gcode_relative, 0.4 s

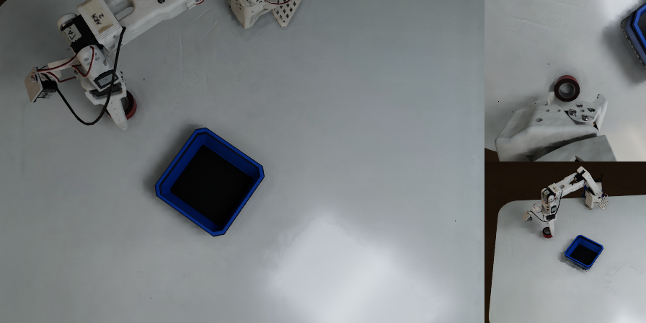R 129 -213 50, 1 -4 -100, 98 21 0, 59. Camera 350 -40 688, -18 -1 -98, 7 100 -3

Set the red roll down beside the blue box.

G91 G1 X-1.5 Y-1.3 Z-4.9 A2.0 B1.1 C-1.1 S58.8
